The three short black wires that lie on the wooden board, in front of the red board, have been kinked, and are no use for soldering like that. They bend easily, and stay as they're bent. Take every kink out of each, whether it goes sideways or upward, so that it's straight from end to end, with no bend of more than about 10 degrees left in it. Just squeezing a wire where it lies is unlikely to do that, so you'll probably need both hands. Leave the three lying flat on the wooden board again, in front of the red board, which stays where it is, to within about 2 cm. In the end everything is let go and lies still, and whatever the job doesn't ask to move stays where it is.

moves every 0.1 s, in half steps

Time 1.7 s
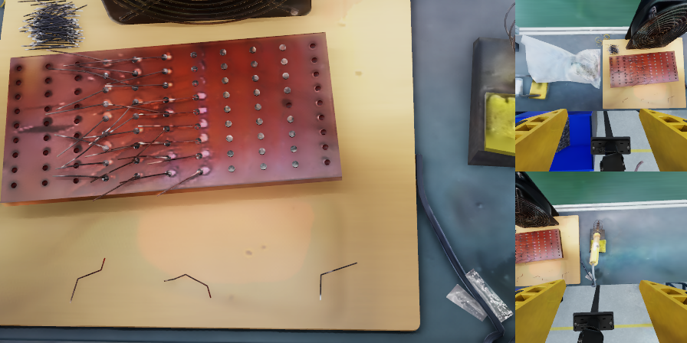C573 R551641293504587550600499494094 L414644295502588547600499498094

L507514495494504500460
L512528493486506503460
L523554487480508503460
L532572484476510505460
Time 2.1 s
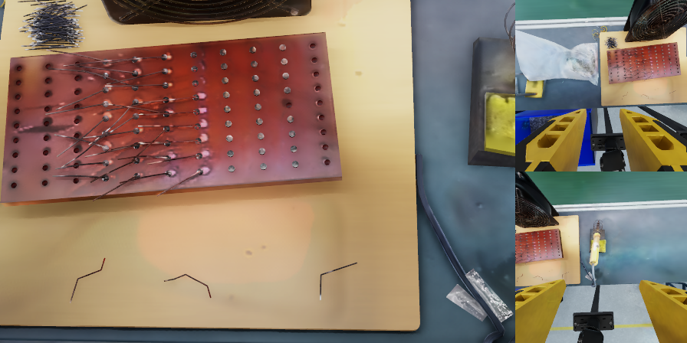C573 R551641293504587550600499494094 L416649294503592540600499494033

L521554488484506504472
L519548489491502503492
L525552487493502505500
L533566479491504503500
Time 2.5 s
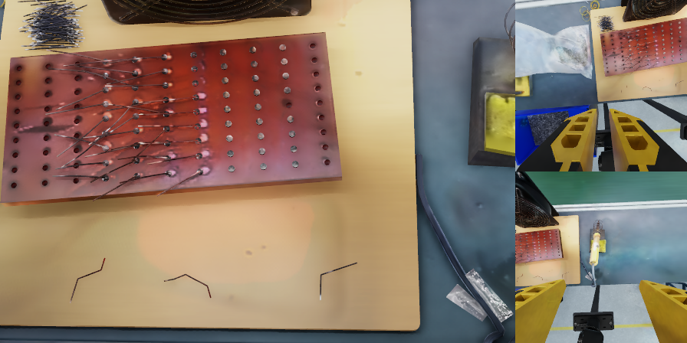C573 R551641293504587550600499494094 L421661292504595531599500489015

L522542485495500504500
L522544484495500504500
L525552487495500504500
L531566480491502503500
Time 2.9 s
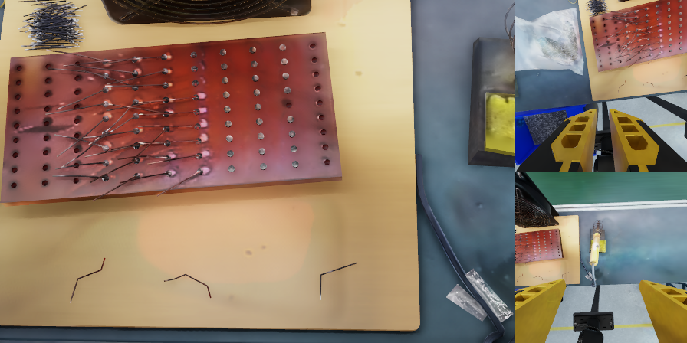C573 R551641293504587550600499494094 L426671289504597525599500486015

L520544484494500502500
L520544486495500504500
L525552487495500504500
L532568482491502503500
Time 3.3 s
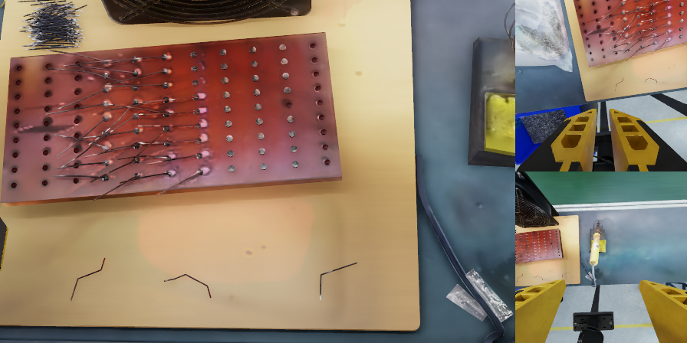C573 R551641293504587550600499494094 L431681287503598520599500483015

L520546484492500503500
L519550487492500503500
L524560489491500503500
L530578483487502505500
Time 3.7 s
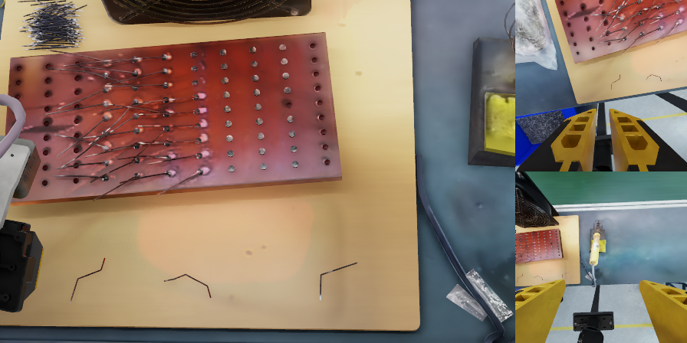C573 R551641293504587550600499494094 L436690285503599515598500480015

L519556487489500504500
L515552488489500504500
L514550493491502503500
L515556488489502504500
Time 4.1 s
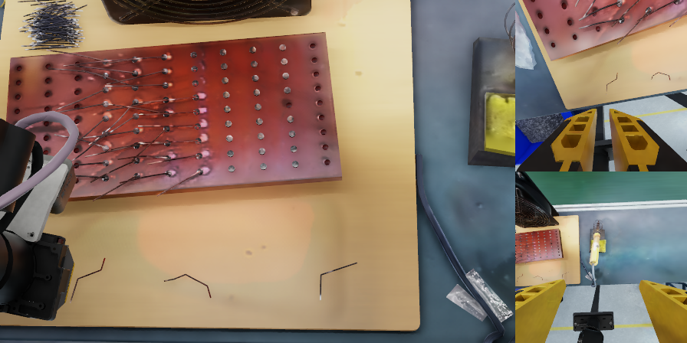C573 R551641293504587550600499494094 L439699283502600509598500478015

L509542488491502503500
L506534493491502503500
L505530496491502503500
L505532496491504503500
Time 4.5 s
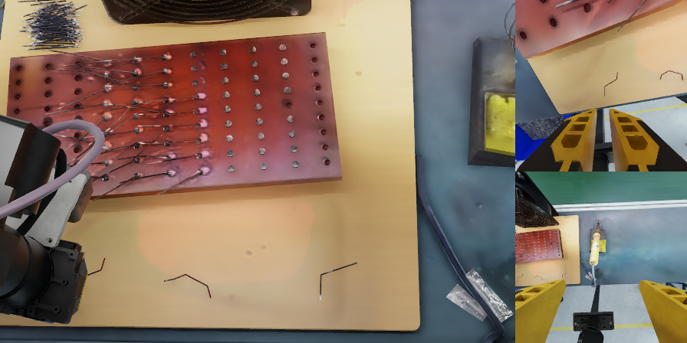C573 R551641293504587550600499494094 L440705282500600503597500477015

L505526496492504503500
L505522496494504500500
L503518497
L503518497
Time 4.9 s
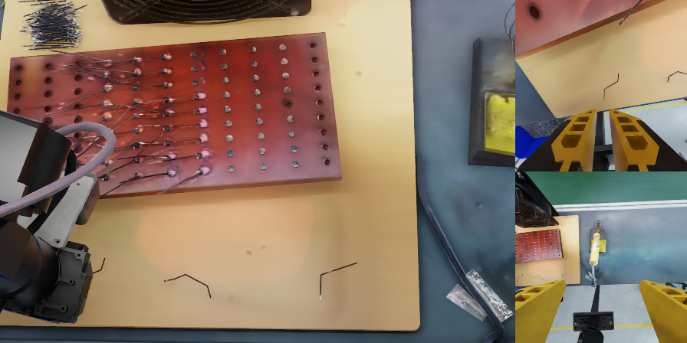C573 R551641293504587550600499494094 L440708282499600500597501477015

L501520497
L500520496
L502516495
L502510495
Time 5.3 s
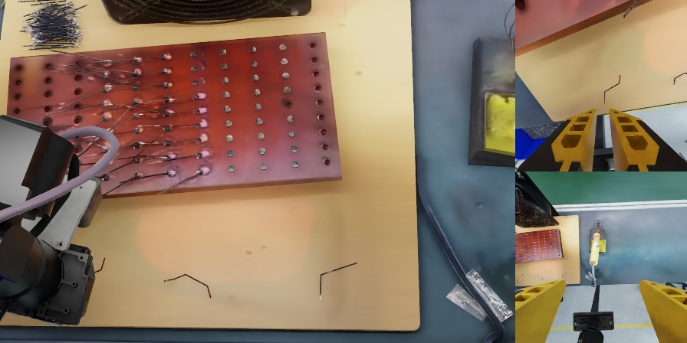C573 R551641293504587550600499494094 L440710282499600500597501477015

L501506497
L501506497
L501506497
L501506497
L501504497
